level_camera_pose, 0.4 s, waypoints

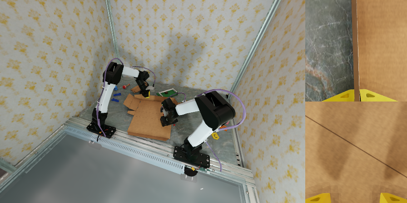R 97 683 586, -15 90 41, 94 -1 35, 39. L -39 669 877, 42 91 -9, -20 -1 -98, 2. Camera 710, 0 64 77, 100 0 0
R524671397485590541594499535039 L490667469542591491480499402002

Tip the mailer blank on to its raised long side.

R523674399484588545594500533039 L490667469541591492480500402000
